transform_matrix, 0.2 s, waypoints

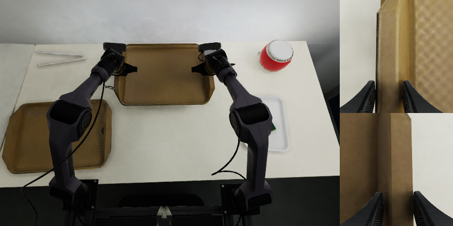R 524 -194 104, 39 -9 -91, 7 -99 13, 30. L 500 209 106, 37 15 -92, 6 -99 -14, 30. Camera -12 -13 942, 36 -1 -93, 3 -100 2
right matrix: 0.917 0.073 0.393 0.524 0.118 -0.989 -0.091 -0.194 0.382 0.130 -0.915 0.104; gripper: 0.030
left matrix: 0.927 0.065 0.370 0.500 0.009 -0.989 0.151 0.209 0.375 -0.137 -0.917 0.106; gripper: 0.030

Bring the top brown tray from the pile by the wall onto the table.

right matrix: 0.909 0.074 0.410 0.485 0.123 -0.988 -0.095 -0.199 0.398 0.136 -0.907 0.100; gripper: 0.001
left matrix: 0.920 0.059 0.387 0.462 -0.001 -0.988 0.155 0.204 0.391 -0.143 -0.909 0.102; gripper: 0.000
